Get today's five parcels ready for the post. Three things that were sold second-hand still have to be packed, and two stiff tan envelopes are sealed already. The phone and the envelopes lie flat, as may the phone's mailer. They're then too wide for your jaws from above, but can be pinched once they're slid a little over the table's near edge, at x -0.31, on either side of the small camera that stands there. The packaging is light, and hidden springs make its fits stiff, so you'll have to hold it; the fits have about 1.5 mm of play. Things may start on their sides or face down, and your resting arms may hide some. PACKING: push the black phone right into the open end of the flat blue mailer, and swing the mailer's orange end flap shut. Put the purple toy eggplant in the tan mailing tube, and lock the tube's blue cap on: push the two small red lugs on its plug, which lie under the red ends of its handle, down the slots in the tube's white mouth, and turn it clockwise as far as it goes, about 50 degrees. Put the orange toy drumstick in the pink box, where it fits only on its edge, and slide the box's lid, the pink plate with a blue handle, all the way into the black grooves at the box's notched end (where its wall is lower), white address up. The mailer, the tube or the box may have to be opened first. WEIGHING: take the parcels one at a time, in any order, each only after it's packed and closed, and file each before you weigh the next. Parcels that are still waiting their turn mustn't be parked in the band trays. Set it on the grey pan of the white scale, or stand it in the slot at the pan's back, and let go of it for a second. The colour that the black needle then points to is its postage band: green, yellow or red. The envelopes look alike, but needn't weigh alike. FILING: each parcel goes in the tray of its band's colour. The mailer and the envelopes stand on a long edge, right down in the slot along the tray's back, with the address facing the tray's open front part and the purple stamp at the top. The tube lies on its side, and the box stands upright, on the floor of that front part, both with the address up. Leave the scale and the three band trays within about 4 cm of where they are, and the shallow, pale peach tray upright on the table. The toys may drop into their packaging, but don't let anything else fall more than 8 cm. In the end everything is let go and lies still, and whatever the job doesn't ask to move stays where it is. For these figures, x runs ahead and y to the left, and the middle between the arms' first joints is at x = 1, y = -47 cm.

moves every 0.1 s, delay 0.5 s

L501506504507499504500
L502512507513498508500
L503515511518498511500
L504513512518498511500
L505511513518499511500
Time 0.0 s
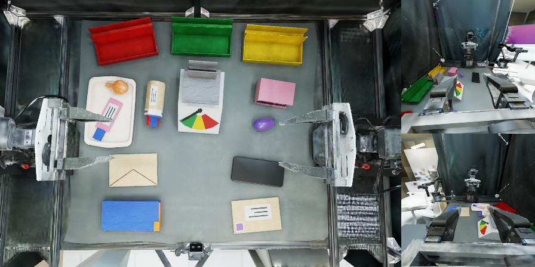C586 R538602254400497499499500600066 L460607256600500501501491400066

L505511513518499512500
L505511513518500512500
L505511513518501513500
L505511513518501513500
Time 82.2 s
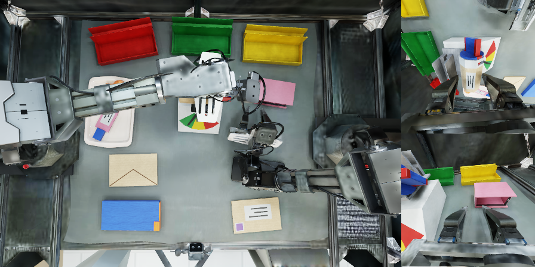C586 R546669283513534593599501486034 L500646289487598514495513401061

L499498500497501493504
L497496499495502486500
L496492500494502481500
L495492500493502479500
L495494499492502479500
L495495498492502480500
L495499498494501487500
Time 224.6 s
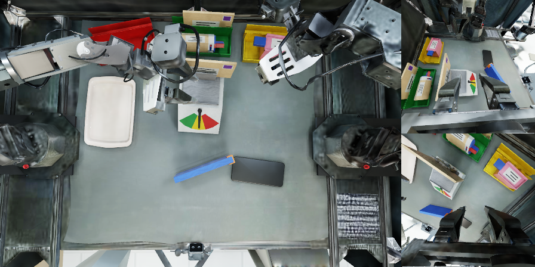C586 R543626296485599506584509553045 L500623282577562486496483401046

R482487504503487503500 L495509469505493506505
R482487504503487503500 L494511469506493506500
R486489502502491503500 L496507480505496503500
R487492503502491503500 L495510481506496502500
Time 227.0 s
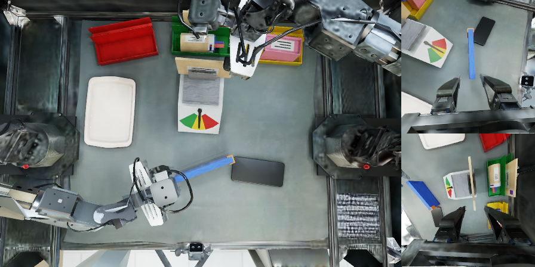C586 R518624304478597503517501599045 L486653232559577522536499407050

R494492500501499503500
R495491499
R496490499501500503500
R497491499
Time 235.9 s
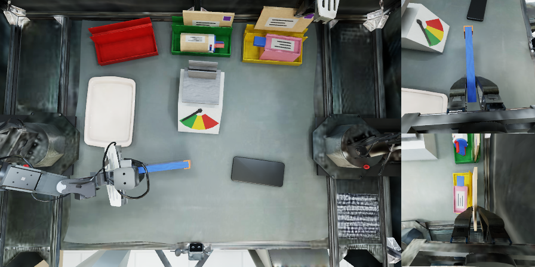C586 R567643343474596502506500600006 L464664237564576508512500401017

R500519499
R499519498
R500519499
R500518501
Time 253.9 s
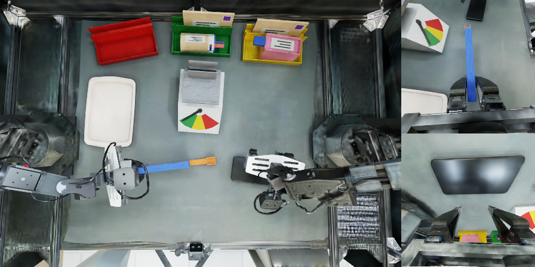C586 R551670249503596527401499512064 L464664236564576507512499401017

hold
R499510498
R499520496500501499500
R498518493
R498512490
R497505488
R496502487
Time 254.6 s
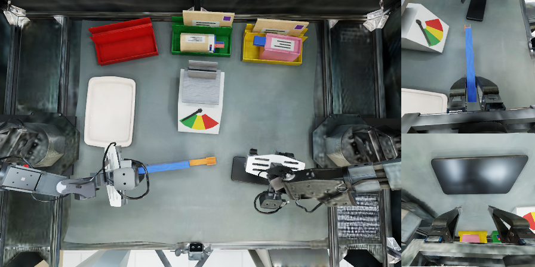C586 R551671249504596527401500513064 L464664236564576507512499401017

R495499479499504501500
R495498470499509501500
R494498464499509501500
R492498463499508501500
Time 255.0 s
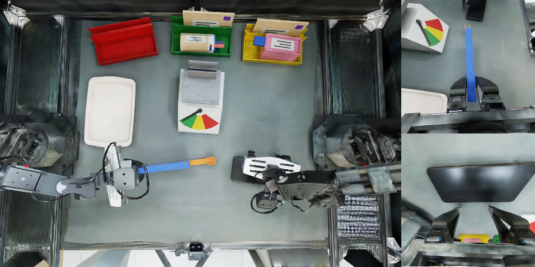C586 R552676247506596528401502514064 L464664236564576507512499401017

R491497464499506501500
R489497463499505501500
R488498463499503501500
R488497463
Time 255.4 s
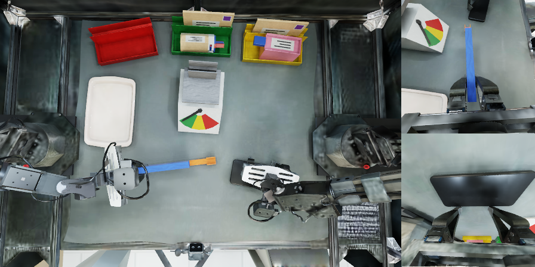C586 R552677240508596528402502520064 L464664236564576507512499401017

R487496464
R486496464
R486496464499498501500
R484496463499496502500
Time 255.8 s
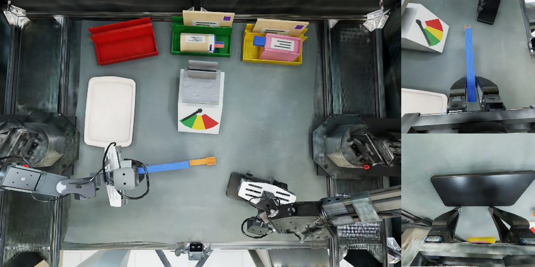C586 R550677228510596527404502528064 L464664236564576507512499401017

R485496463499494502500
R485496463498493502500
R485495463498491501500
R485495465498491501500
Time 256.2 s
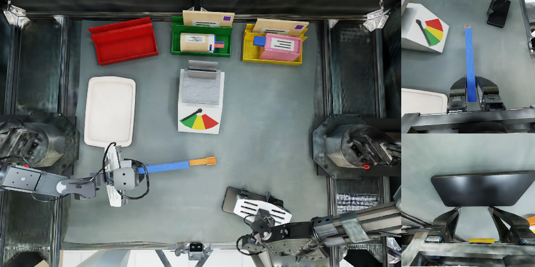C586 R546677216510596527404502529064 L464664236564576507512499401017

R490495474498493501500
R491495477498493502500
R491495479498493502500
R491495479498492502500
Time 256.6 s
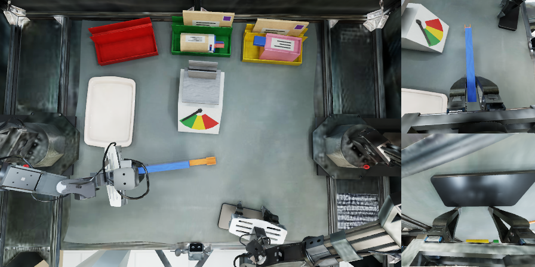C586 R542677205508596528402502522064 L464664236564576507512499401017

R492495481498493501500
R494495484498494501500
R494495486498495501500
R494494486498495502500
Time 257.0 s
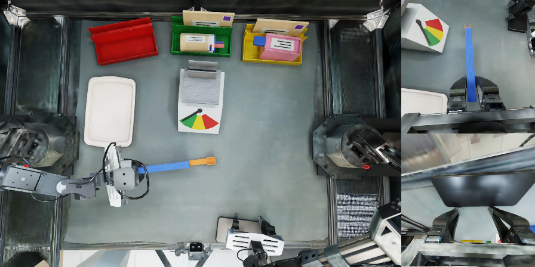C586 R540677197506596529401502514064 L464664236564576507512499401017

R495495486498495502500
R495495485498495501500
R495495488498496501500
R496495491498498501500
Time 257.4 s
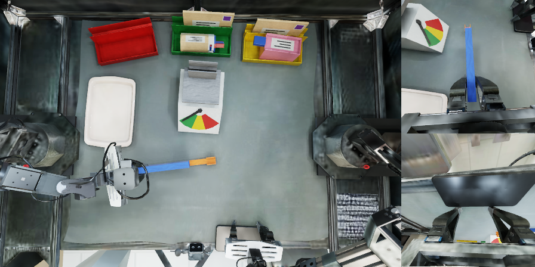C586 R538677193504596529400502507064 L464664236564576507512499401017

R497495493498498502500
R497495493498499502500
R498495493498499501500
R498495494
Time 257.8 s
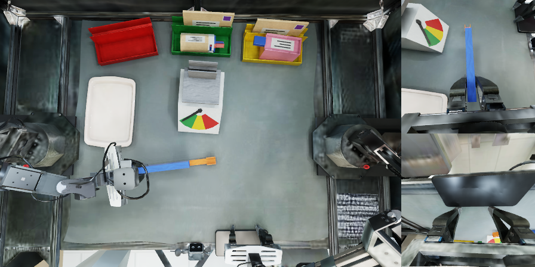C586 R538677190503596529400502502064 L464664236564576507512499401017

R497495495
R498495497
R498497498
R498497499
R498497499
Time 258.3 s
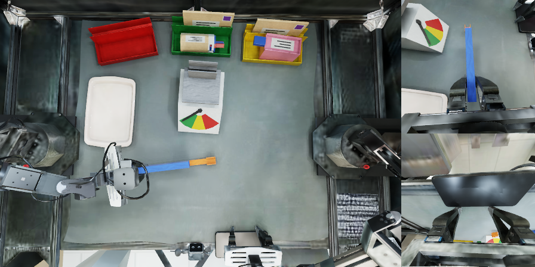C586 R537677189502596529400502501064 L464664236564576507512499401017

R499497499
R499498500
hold
R500498500
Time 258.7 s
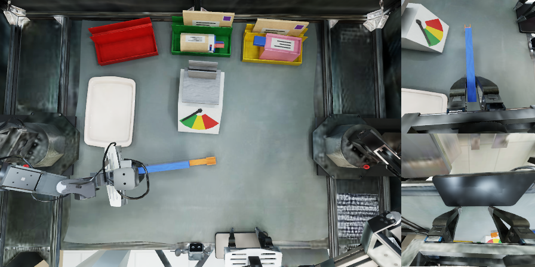C586 R537677188502596528400502501064 L464664236564576507512499401017

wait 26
R497482506
R495463512
R481456523
R467457531499501502500
R457459538500502507500
R456462539501503510500
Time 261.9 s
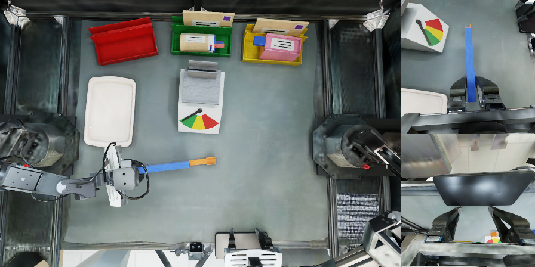C586 R537675188501596528400501500064 L464664236564576507512499401017

R460464534501503516493
R464466531502503520493
R469470527502503522493
R475476524503503522500
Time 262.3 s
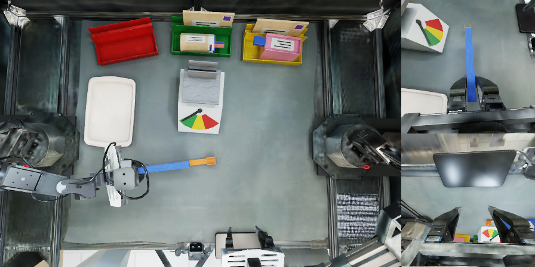C586 R531662195500596528400501499064 L464664236564576507512499401017

R480481520503503522495
R483484517503502522500
R488489511504502522495
R492491504504502522500
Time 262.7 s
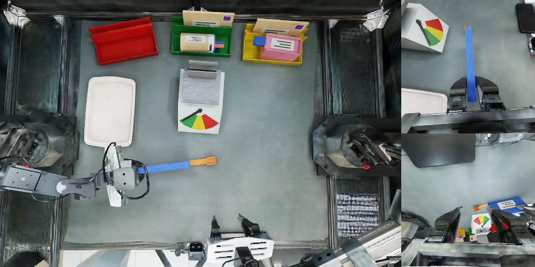C586 R518649207483594529402481502057 L464664236564576507512499401017

R497495496504501522495
R500498494504501521500
R504502487504500521495
R507505484504501521500
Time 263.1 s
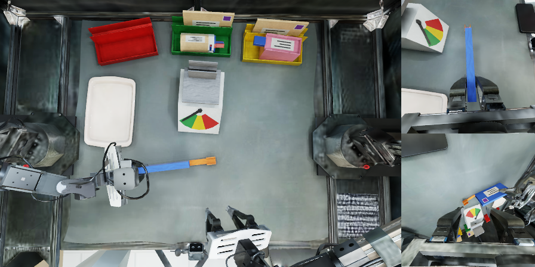C586 R512641214460585533411456506051 L464664236564576507512499401017

R512511477505500521495
R515516473506501521500
R516520470507501519495
R517523469507501517500
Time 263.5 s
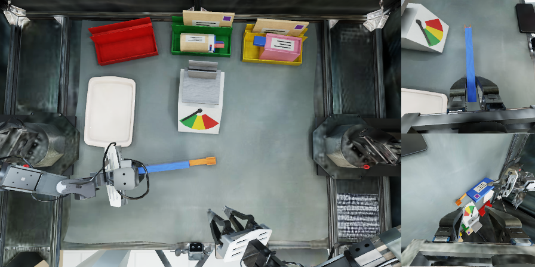C586 R512639213440570538426433508045 L464664236564576507512499401017

R514520474506500514500
R514520474505501513500
R514521472504501513500
R516521467504501513500
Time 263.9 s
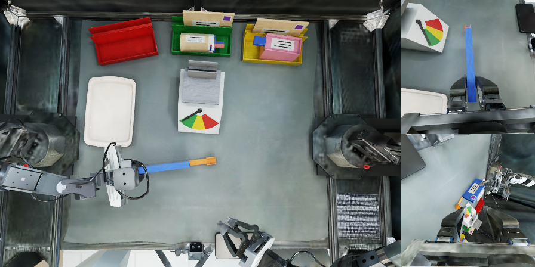C586 R517641205425551541448415510039 L464664236564576507512499401017

R511515476503500509500
R510515476503501509500
R511518473502501510500
R515521468502502512500
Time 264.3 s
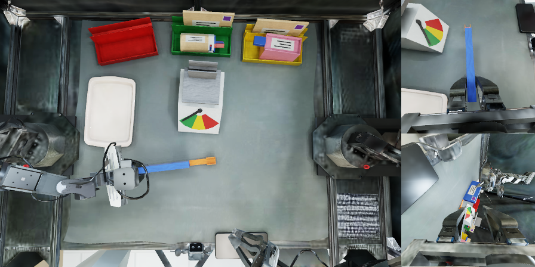C586 R523646196418535544464407507037 L464664236564576507512499401017

R512516475502500509500
R511515475502500508500
R511518473502501509500
R513520471502501510500
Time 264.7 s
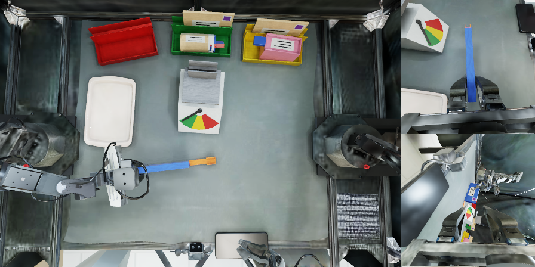C586 R528651187415525546475403505037 L464664236564576507512499401017

R513516477501500508500
R510513480501500507500
R507512483501501507500
R506512483501501506500
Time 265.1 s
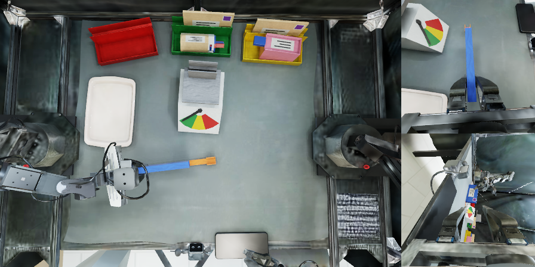C586 R533656177413515548485401503037 L464664236564576507512499401017

R506511485501500505500
R505509488501500504500
R504507490501500504500
R503507492501500504500
